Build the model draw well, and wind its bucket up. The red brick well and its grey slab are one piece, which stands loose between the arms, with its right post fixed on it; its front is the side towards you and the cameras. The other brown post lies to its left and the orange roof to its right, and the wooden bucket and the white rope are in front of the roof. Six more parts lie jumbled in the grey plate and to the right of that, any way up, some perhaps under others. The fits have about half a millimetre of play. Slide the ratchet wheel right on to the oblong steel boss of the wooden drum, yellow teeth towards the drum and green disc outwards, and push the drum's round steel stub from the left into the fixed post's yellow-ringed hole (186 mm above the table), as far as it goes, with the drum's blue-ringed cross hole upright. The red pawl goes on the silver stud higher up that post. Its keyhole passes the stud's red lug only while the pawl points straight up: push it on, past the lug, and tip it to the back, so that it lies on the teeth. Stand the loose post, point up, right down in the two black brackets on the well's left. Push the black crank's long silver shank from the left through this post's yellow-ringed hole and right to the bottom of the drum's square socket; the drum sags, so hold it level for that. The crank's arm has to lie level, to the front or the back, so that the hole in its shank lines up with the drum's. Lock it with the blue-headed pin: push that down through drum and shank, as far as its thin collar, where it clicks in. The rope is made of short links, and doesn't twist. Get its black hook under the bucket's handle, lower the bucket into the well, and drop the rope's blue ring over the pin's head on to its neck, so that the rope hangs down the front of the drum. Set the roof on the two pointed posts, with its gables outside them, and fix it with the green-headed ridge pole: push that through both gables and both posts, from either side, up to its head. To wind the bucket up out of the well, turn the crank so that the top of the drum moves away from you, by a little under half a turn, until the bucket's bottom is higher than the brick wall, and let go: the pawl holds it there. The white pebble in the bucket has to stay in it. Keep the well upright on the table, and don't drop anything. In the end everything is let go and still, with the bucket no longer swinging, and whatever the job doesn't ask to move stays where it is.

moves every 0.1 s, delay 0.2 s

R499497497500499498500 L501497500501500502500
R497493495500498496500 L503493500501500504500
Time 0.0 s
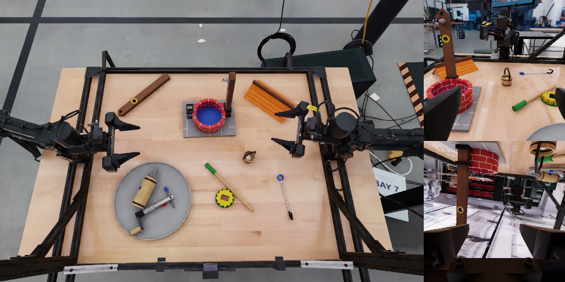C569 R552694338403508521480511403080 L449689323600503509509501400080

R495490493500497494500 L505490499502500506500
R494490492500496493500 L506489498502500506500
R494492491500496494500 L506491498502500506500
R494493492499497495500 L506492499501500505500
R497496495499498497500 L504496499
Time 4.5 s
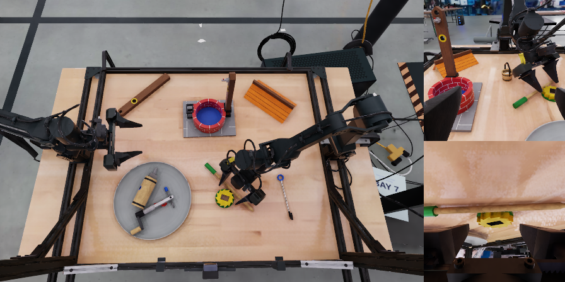C569 R516730288444570455563501422080 L452684322599514509508505400080

R497504497
R497504497
R496504498
R496503498
R498503498
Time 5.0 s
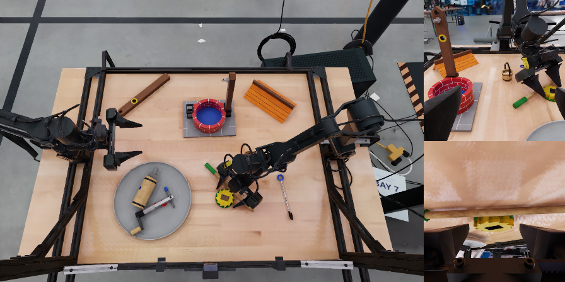C569 R514733286444570455563500422080 L452684322599514509508505400080

R498502498
R498504498
R498502499500500500460
R499501500500500500460
R500500500500500500460
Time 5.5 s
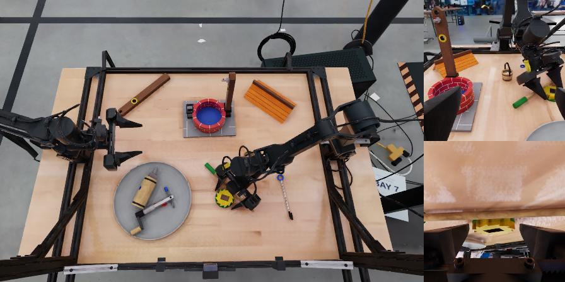C569 R513734285444570455563500422068 L452684322599514509508505400080

R500500500500500500460
R500500501500500500460
R500500500500500500460
hold
hold
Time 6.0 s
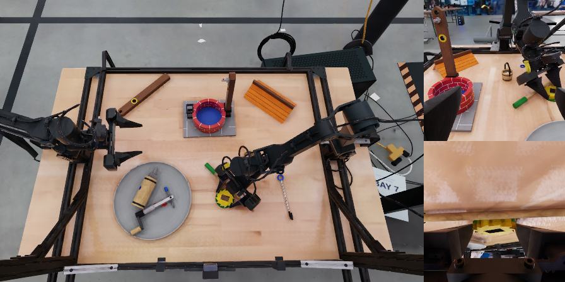C569 R513734285444570455563500422066 L452684322599514509508505400080

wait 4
R499499499
R497497497500502500490
R495496493500504500490
R493494490500505500490
R491496489500505500490
R491497488500506500490
R491499488500506500490
R491500488500506500490
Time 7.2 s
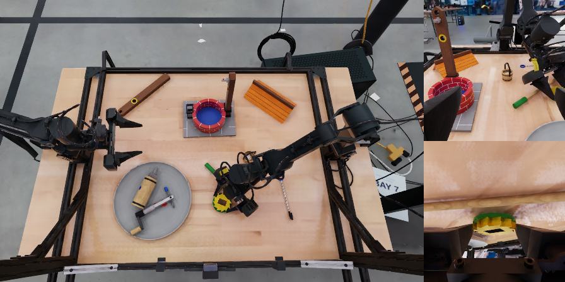C569 R510732281441570459558500418066 L452684322599514509508505400080

R491500490500506500490
R493500491499506500490
R495500494499504500490
R496501495500503500490
R495501495
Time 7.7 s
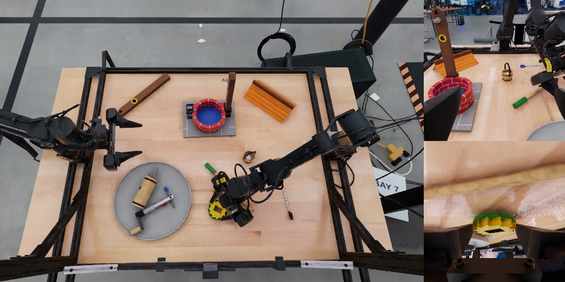C569 R506732275437570465549500413066 L452684322599514509508505400080

R497502495500502500490
R497502497
R498502497
R498502498500501501490
R499501499500502500515
